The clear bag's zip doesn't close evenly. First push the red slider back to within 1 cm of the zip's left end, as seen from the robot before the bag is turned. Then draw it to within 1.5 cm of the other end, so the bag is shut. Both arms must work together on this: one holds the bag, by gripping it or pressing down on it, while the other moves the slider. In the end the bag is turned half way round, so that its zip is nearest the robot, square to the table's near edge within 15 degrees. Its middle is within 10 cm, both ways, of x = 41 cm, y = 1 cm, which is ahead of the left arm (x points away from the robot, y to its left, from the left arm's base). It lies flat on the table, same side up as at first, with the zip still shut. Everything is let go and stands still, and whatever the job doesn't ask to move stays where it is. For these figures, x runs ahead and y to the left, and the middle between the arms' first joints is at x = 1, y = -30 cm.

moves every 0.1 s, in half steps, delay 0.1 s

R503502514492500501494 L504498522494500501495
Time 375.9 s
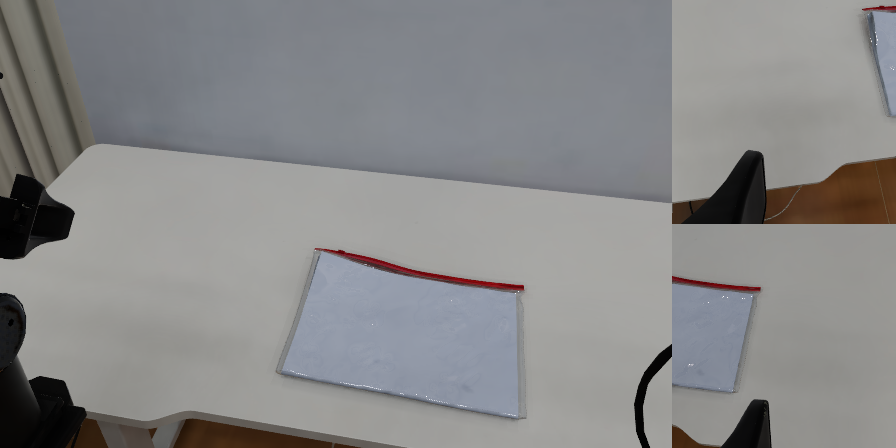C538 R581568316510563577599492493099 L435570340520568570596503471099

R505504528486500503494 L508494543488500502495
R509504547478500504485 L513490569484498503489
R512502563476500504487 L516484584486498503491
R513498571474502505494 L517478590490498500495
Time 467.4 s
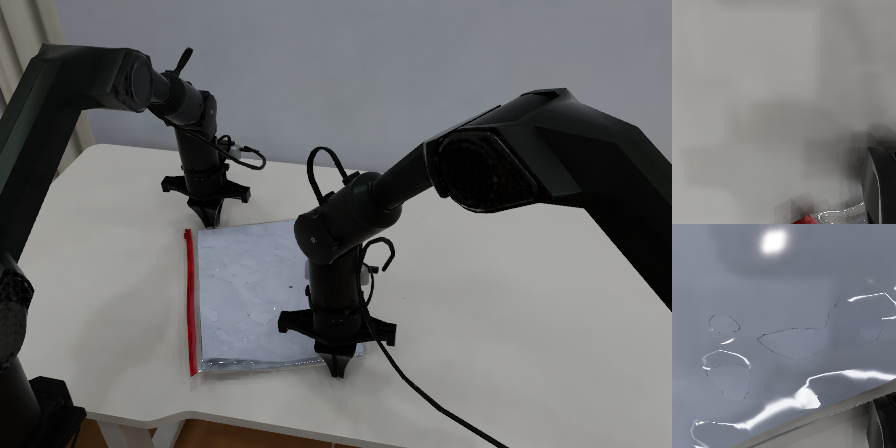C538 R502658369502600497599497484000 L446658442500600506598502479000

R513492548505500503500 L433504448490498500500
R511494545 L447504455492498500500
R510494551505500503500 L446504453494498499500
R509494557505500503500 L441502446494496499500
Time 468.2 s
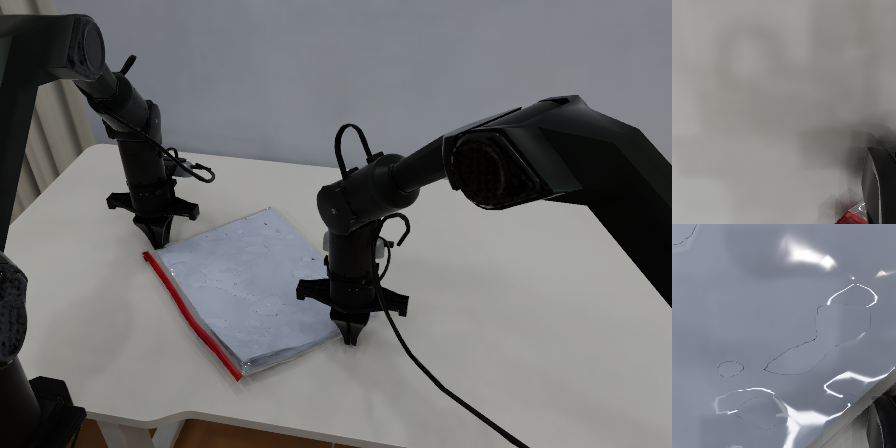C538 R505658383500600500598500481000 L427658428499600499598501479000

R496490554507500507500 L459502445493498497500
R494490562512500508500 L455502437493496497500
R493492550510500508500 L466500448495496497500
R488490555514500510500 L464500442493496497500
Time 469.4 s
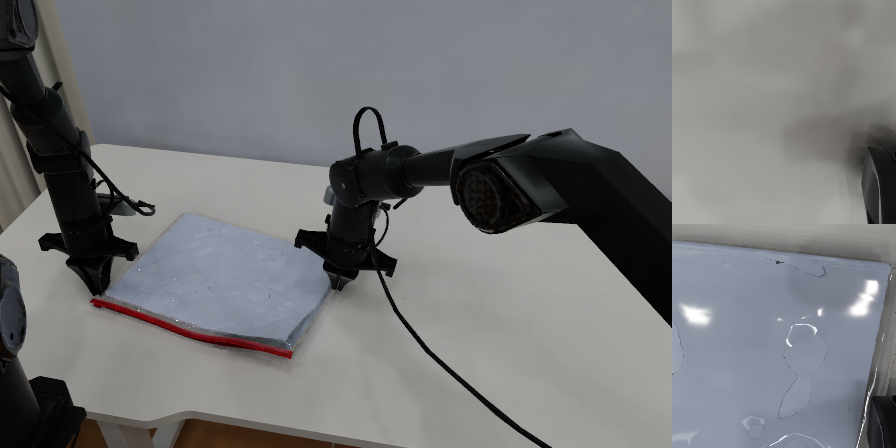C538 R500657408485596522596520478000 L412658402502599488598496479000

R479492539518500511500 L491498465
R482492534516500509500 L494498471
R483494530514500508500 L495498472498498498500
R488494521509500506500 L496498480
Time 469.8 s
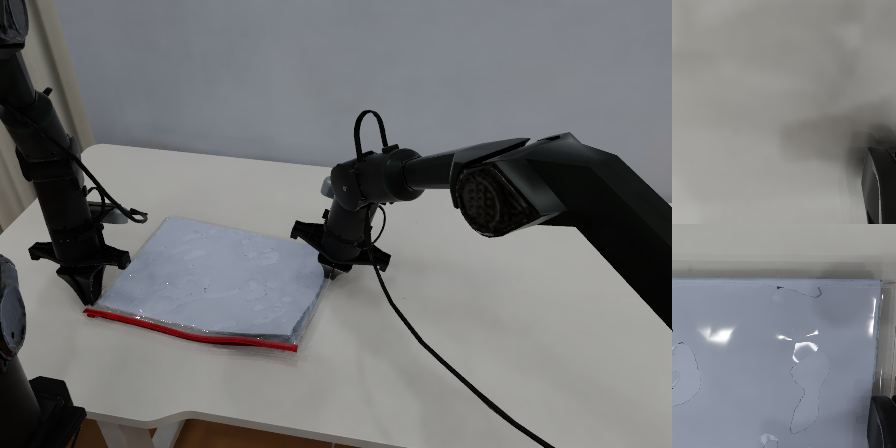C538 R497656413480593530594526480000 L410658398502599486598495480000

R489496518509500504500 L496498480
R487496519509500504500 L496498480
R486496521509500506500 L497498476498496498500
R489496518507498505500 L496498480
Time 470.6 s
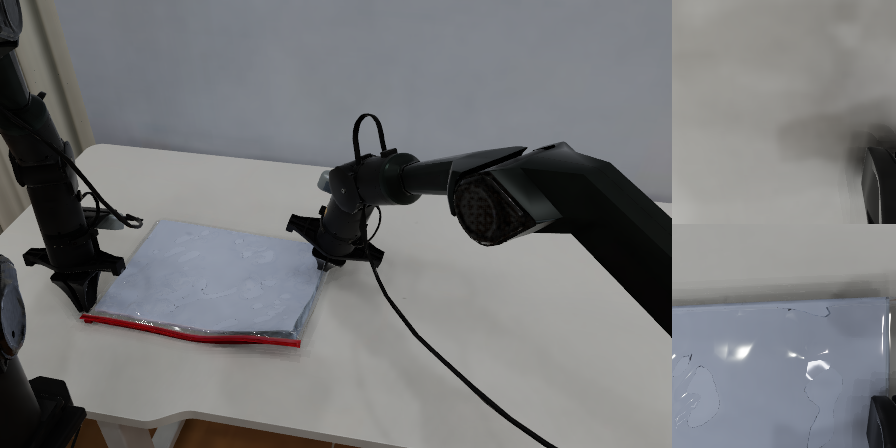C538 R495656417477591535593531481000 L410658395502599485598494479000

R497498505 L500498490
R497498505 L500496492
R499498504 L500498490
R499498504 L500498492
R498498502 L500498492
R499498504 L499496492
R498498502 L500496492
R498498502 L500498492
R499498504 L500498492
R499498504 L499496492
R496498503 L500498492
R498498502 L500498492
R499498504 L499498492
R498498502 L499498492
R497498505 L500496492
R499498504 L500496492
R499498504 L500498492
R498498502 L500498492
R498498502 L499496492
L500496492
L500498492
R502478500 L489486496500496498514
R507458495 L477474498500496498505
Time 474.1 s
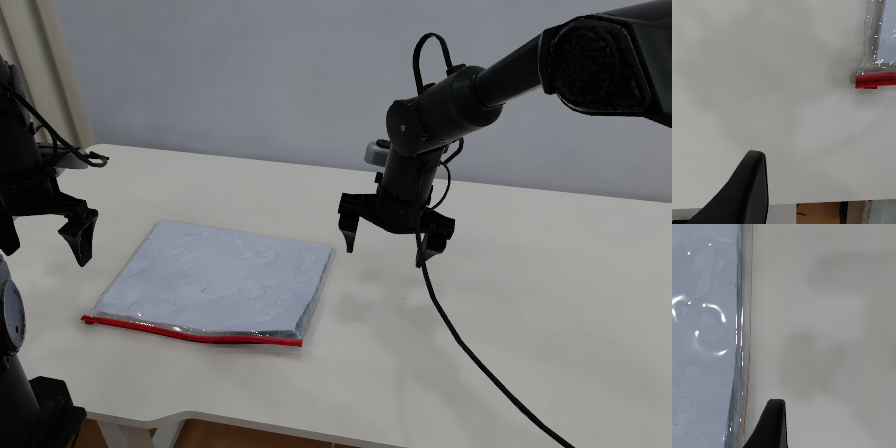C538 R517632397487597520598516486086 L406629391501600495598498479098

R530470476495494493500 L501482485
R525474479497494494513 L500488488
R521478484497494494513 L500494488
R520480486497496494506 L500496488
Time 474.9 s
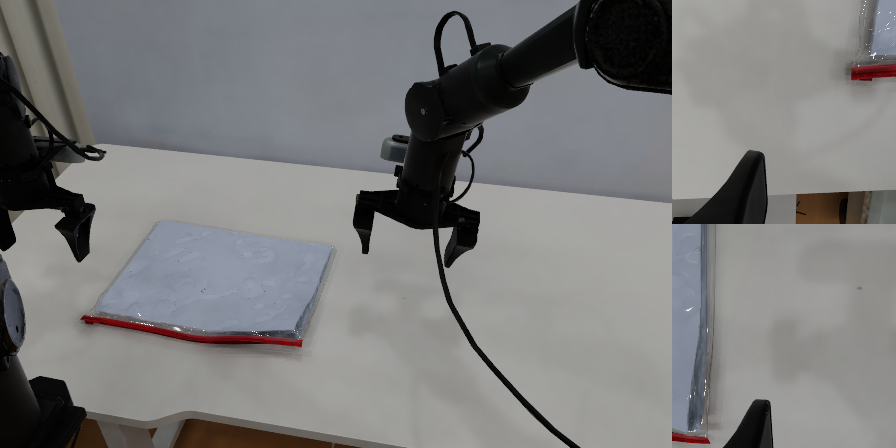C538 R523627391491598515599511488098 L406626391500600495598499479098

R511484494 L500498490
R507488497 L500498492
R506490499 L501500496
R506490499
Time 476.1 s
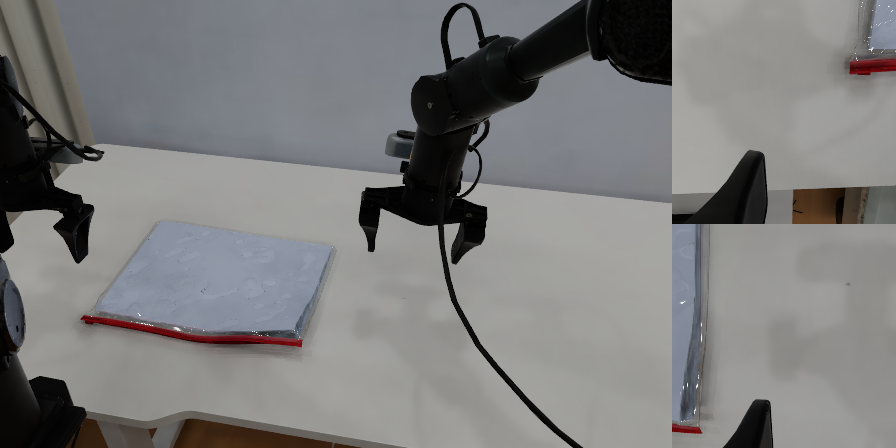C538 R524625390491598516599510489098 L406626390501600495598498480098

hold
hold
hold
hold
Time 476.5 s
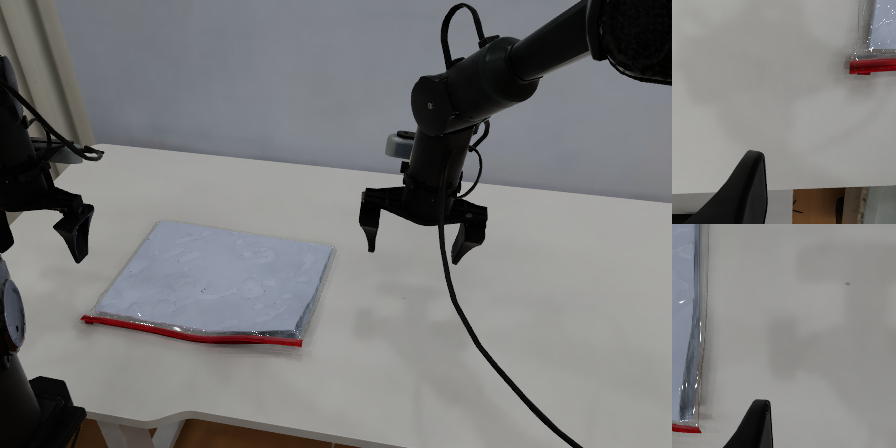C538 R525625390492598516599510489098 L406626390501600495598498480098

hold
hold
hold
hold
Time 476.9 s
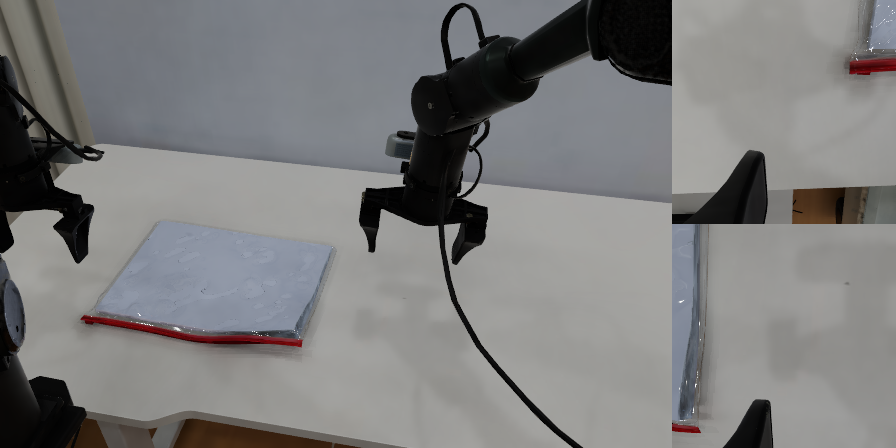C538 R525625390492598515599510489098 L406626390501600495598498480098

hold
hold
hold
hold
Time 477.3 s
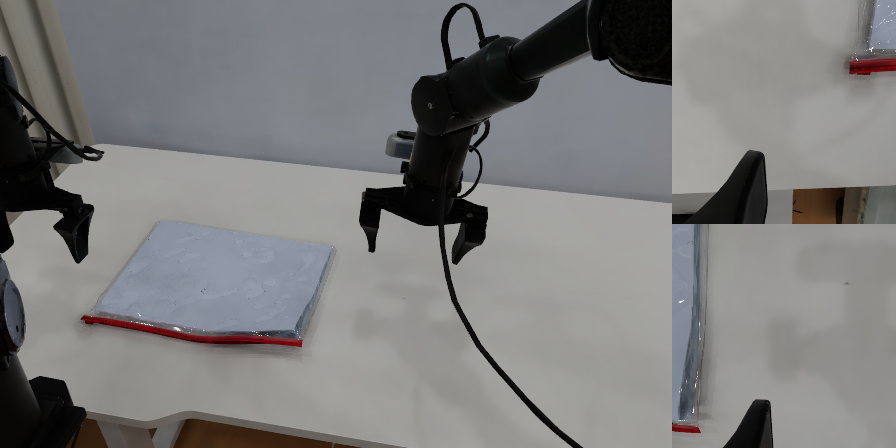C538 R525625390492598515599510489098 L406626390501600495598498480098

done
